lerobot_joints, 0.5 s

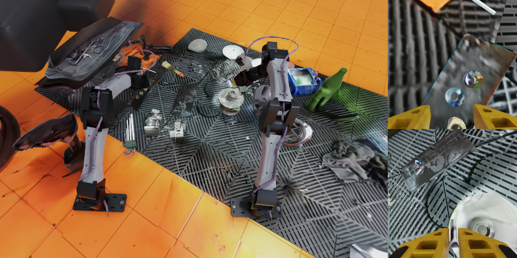R joints -4 140 147 -80 -43 -43, 520 -234 181, 25 66 -71, 75 -60 -29, 7. L joints -8 141 117 -27 -4 -20, 617 237 43, 62 -1 -78, 18 -97 16, 36. Camera -173 -49 848, 54 0 -84, 3 -100 2
{"right_j1.pos": -4.2, "right_j2.pos": 140.3, "right_j3.pos": 146.9, "right_j4.pos": -80.5, "right_j5.pos": -42.5, "right_j6.pos": -42.6, "right_grip.pos": 8, "left_j1.pos": -7.8, "left_j2.pos": 141.4, "left_j3.pos": 116.9, "left_j4.pos": -27.3, "left_j5.pos": -4.2, "left_j6.pos": -20.0, "left_grip.pos": 38}

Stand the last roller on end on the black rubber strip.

{"right_j1.pos": -14.6, "right_j2.pos": 134.9, "right_j3.pos": 145.7, "right_j4.pos": -87.0, "right_j5.pos": -45.1, "right_j6.pos": -47.1, "right_grip.pos": 0, "left_j1.pos": -12.8, "left_j2.pos": 136.8, "left_j3.pos": 117.2, "left_j4.pos": -36.6, "left_j5.pos": -5.2, "left_j6.pos": -23.5, "left_grip.pos": 38}
